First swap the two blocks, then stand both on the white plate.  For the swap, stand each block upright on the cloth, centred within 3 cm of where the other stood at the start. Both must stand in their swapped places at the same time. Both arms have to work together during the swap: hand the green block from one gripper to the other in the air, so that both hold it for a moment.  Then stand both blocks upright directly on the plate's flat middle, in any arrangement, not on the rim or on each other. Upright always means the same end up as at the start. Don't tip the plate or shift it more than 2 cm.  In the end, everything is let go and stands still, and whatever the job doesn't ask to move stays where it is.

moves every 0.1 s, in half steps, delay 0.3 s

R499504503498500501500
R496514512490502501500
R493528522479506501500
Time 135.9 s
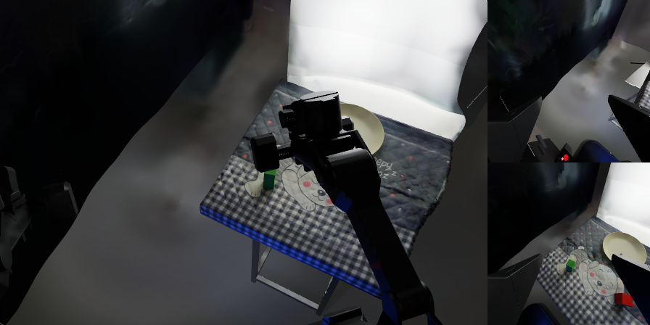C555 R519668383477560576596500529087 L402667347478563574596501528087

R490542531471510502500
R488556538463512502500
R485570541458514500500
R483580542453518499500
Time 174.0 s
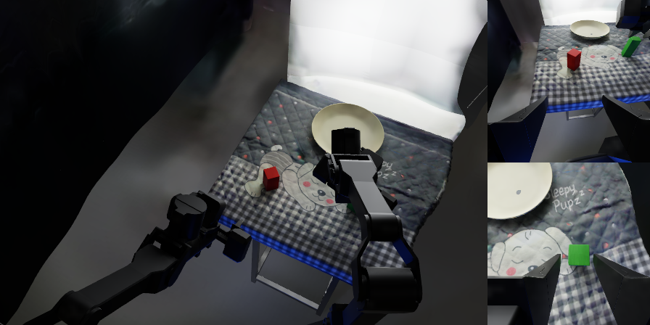C555 R565722383538584538573498432041 L489712363545555570584499447071

R506520504
R504520505
R501522504
R501514504
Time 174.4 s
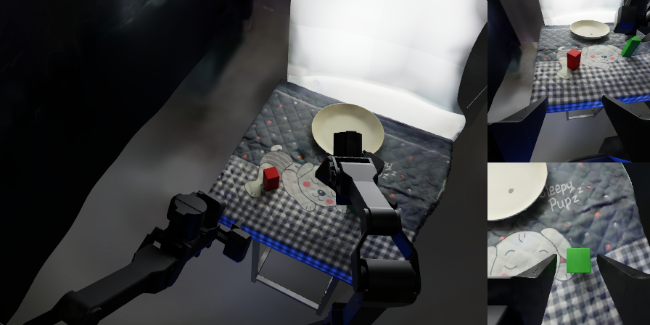C555 R567726384539584537571498430050 L489712363545555570584499447071

R501510504
R501506502500500500465
R500502500500500500465
R500500500500500500478
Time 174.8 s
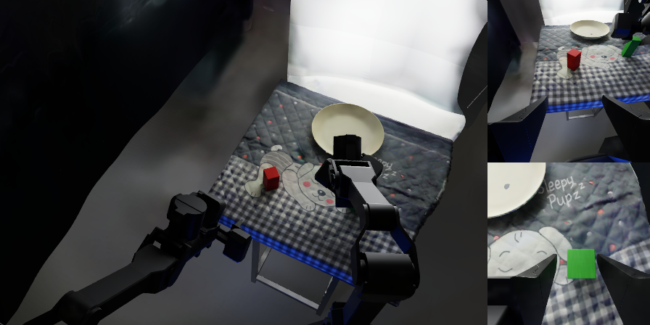C555 R567730385539584537571498430050 L489712363545555570584499447071

R499500503500500500491
R499500503500500500492
R500500500500500500492
R502462499
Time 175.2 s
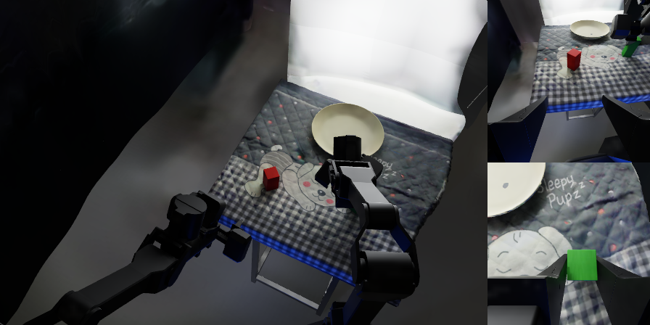C555 R568730385539584537571498430024 L489712363545555570584499447071

R500424500
R499440503
R498480501
hold
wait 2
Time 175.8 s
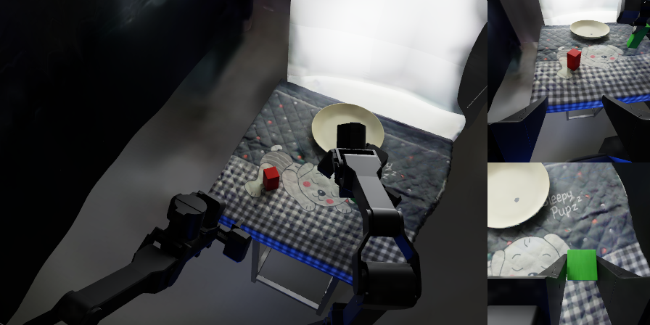C555 R568721385539584537571498430024 L489712363545555570584499447071

hold
R500498506
R498496520500496500490
R497492539498490501490
R497488558499484503490
R498484575499480503490
R496486586499478503490
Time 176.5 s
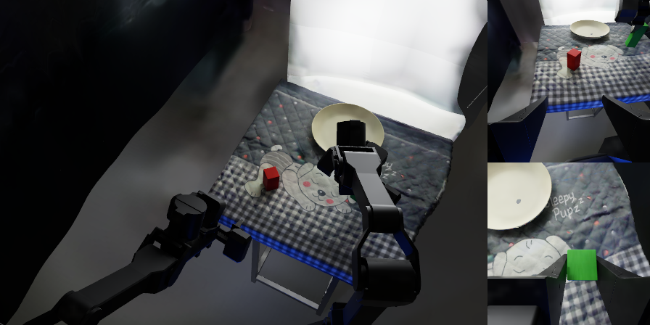C555 R568720387539584537571498430024 L489712363545555570584499447071

R497490594498476501490
R499492600498472501490
R500496604498470501490
R500502604501470502490
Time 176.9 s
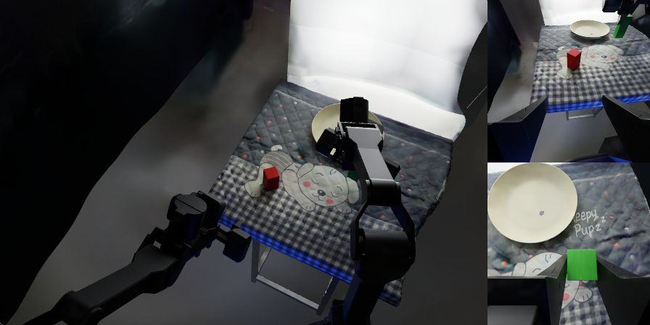C555 R567718401532585541580499440024 L489712363545555570584499447071

R501508599501470502490
R502512592502472499490
R503514582502472499490
R502516573502474499490
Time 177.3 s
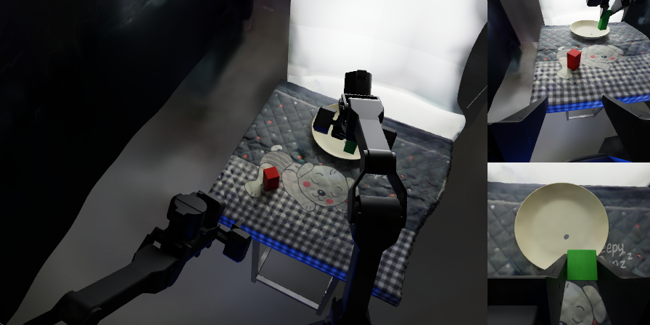C555 R566718424521586546591499459024 L489712363545555570584499447071

R502514561504478499490
R502514548504482499490
R501512534502486499490
R499506522502492499490
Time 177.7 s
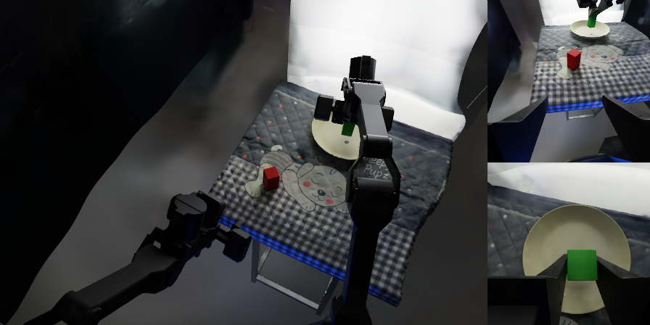C555 R567722439512586550597500477024 L489712363545555570584499447071

R499502509
hold
hold
hold
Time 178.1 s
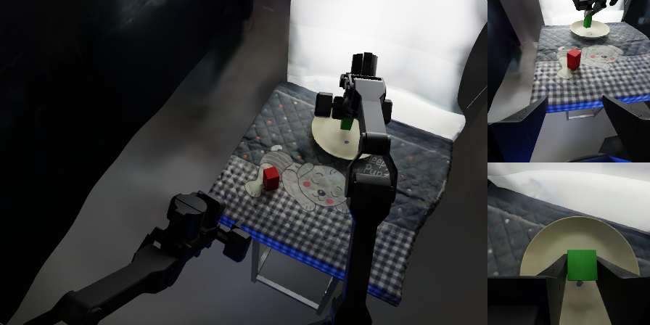C555 R567724445508585552599499485024 L489712363545555570584499447071

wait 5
R501504502
R503508501
R503510501
R503510501
R504508501
R503506501
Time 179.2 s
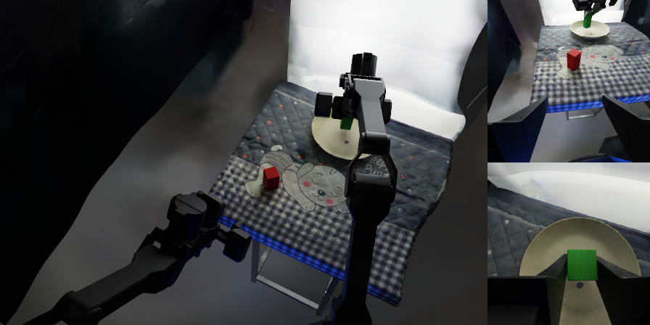C555 R567724446508585553599499485024 L489712363545555570584499447071

R503508501
R501508504
R503512503
R503506501
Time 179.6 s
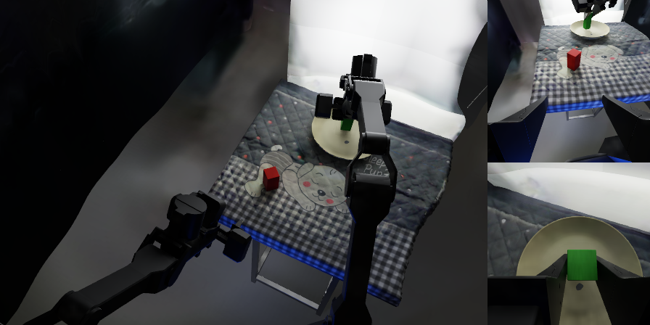C555 R567726446509585553599499485024 L489712363545555570584499447071

R500508500
R498508501
R500510500
R501512497
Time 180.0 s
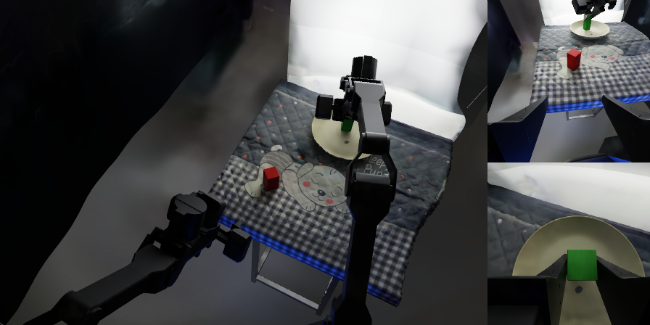C555 R568728447509585553599499485024 L489712363545555570584499447071

R499510498
R500510500
R500512500
R499514498
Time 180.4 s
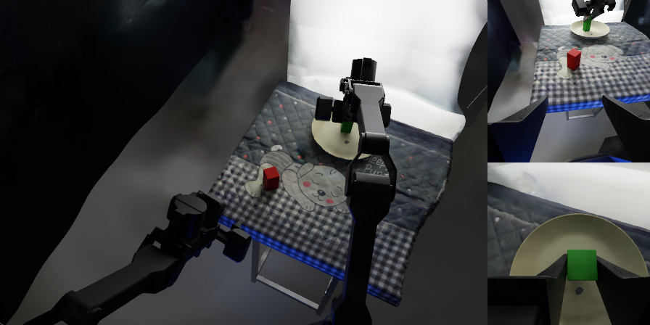C555 R568729447509585553599499485024 L489712363545555570584499447071

R499516498
R500500500500500500490
R500500500
R502504499
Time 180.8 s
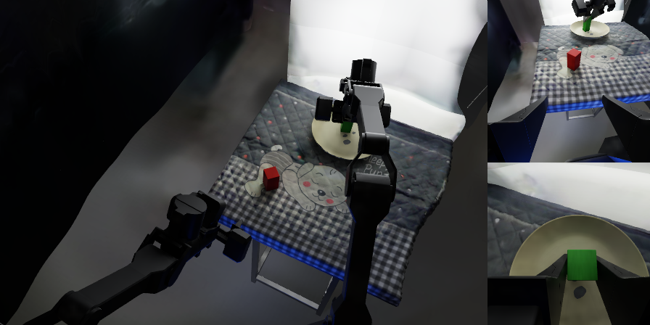C555 R568729447509584554599499485024 L489712363545555570584499447071

R500506500
R499504498
R501506497
R501506497
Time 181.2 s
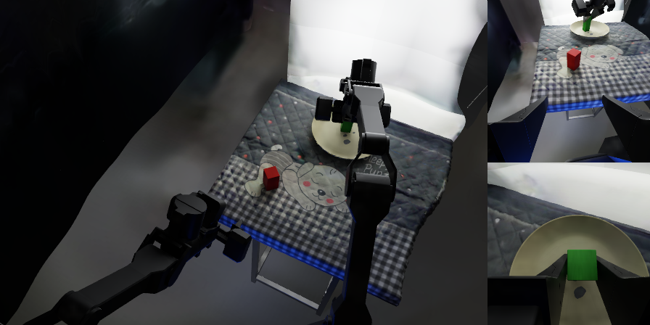C555 R568729447509584554599499485024 L489712363545555570584499447071

R499504498500500500540
R499502498500500500540
R499502498498500501540
R500496500500500500518
R498456488
R496416476
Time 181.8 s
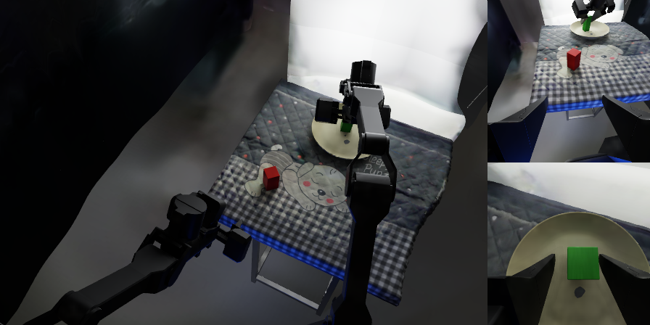C555 R568730447509584553599499485055 L489712363545555570584499447071

R499430484
R499474496
hold
hold
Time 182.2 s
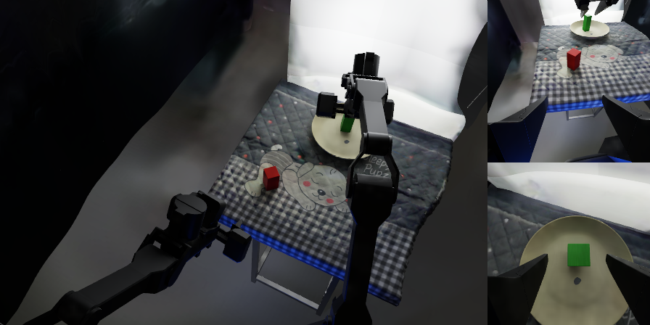C555 R568721444509584553599499485073 L489712363545555570584499447071

R500496500
R500496500
hold
hold
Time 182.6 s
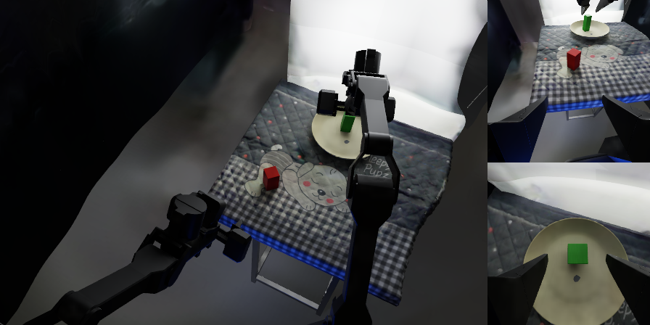C555 R568720444509584553599499485073 L489712363545555570584499447071

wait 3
R488498496500498500500
R459498485496492499500
R419500467492484501500
R382502446490476501500
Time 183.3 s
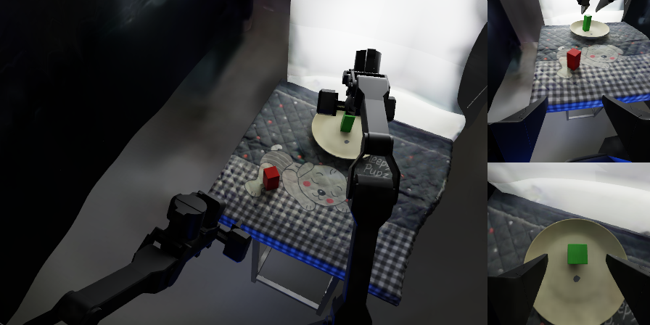C555 R567720444509584553599499485073 L489712363545555570584499447071

R364504424487472500500
R357508404487468500500
R364510388487468498500
R378514379485468499500
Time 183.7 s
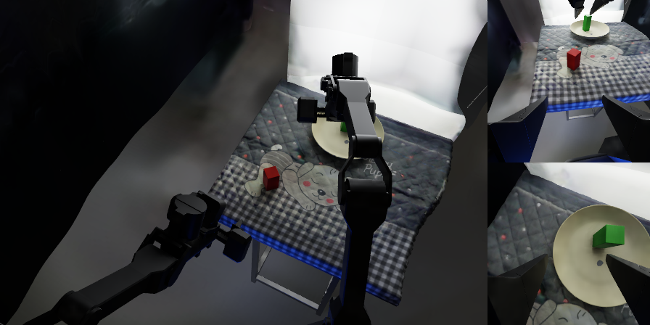C555 R550719435502587549600499497073 L489712363545555570584499447071

R397516381487470498500
R420516392489474498500
R445516413490480497500
R469508447496488499500
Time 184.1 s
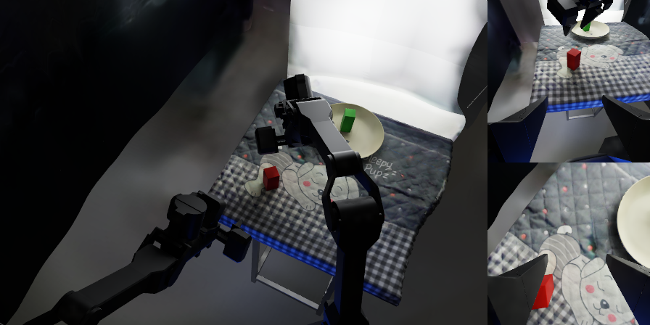C555 R523721413493591541598499519073 L489712363545555570584499447071

R488504479
R499500496
hold
hold
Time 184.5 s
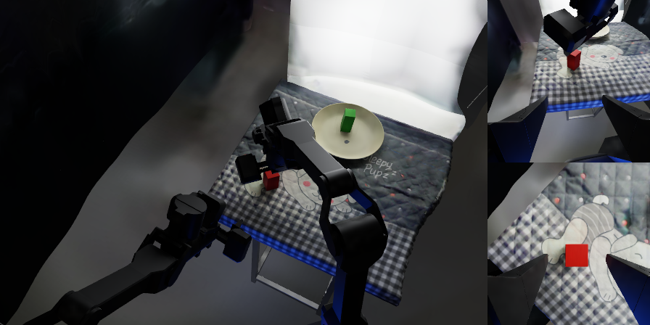C555 R514723398489593535595499531073 L489712363545555570584499447071

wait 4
R499512503500500500482
R498524505500500500482
R499530504500500500495
R499530504498500501507
R499530504
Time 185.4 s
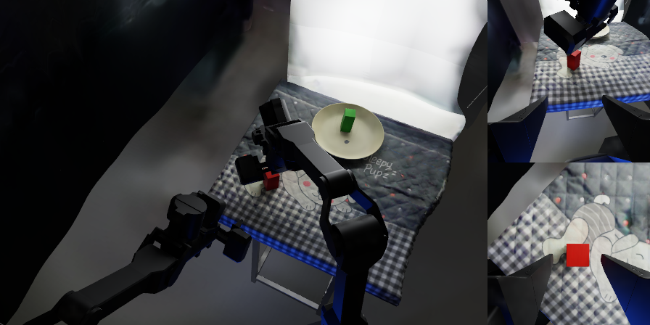C555 R514723398489593535595500531060 L489712363545555570584499447071

R499530504
R499522504
R501516502
R500506500500500500465
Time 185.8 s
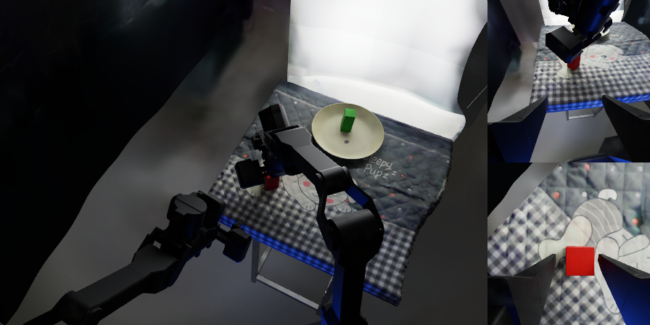C555 R513729399489593535595500531053 L489712363545555570584499447071

R499504498500500500465
R501500502500500500479
R503500501500500500491
R500500500500500500491
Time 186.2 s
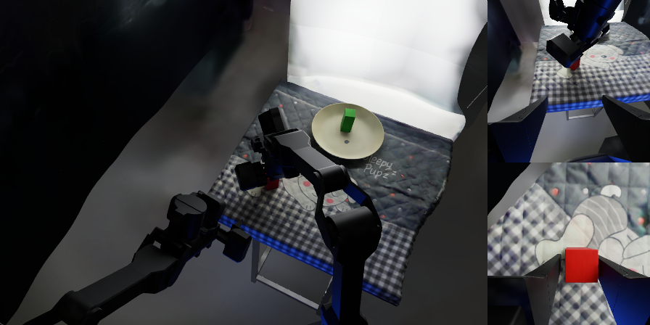C555 R513732399489593535595500531034 L489712363545555570584499447071

R500502500499500498491
R500472500
R500444500
R514428510502508499490
R530428519502516499490
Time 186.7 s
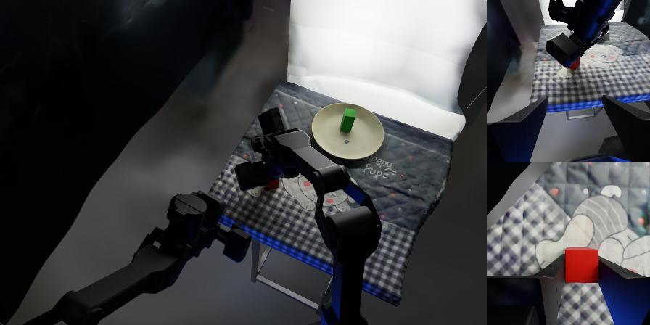C555 R513731399489593534595500531028 L489712363545555570584499447071

R548430528500526500490
R558428533500530500490
R537456521500520500490
R513486508500506500490
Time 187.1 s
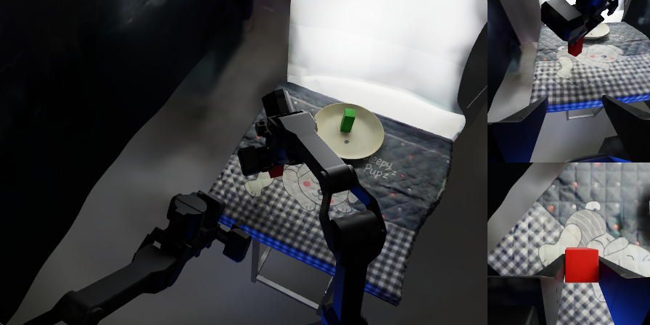C555 R517718402492593536597499525028 L489712363545555570584499447071

hold
hold
hold
hold
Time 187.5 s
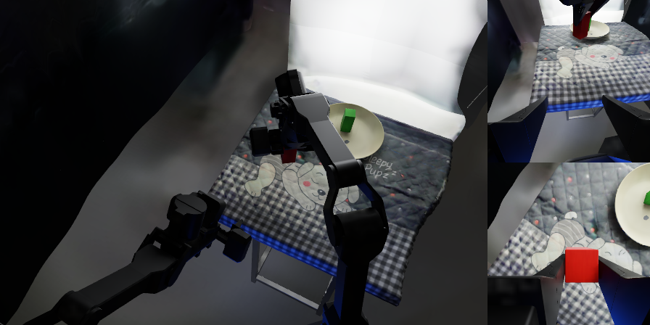C555 R523711406496593536599499513028 L489712363545555570584499447071

R516506516500504500490
R556516551500514500490
R611532593500526500490
R656550609500532500490
R676560600500532500490
